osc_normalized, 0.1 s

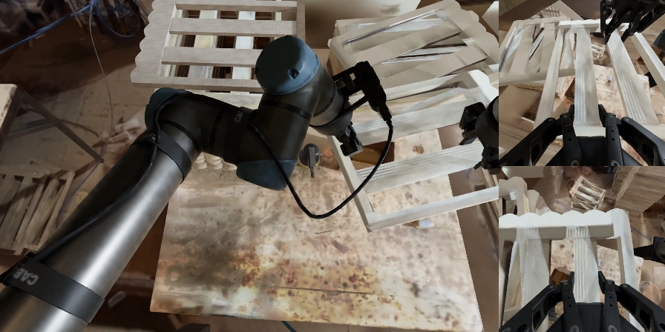R 476 -231 298, 8 -28 -96, -96 -28 0, 50. L 511 14 299, 16 -56 -81, -96 -29 0, 50. Camera 194 203 829, 40 4 -91, 5 -100 -2

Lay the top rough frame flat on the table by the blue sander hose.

[-0.031, 0.021, 0.000, 0.000, 0.000, 0.000, 0.76, -0.027, 0.020, 0.001, 0.000, 0.001, -0.008, 0.77]
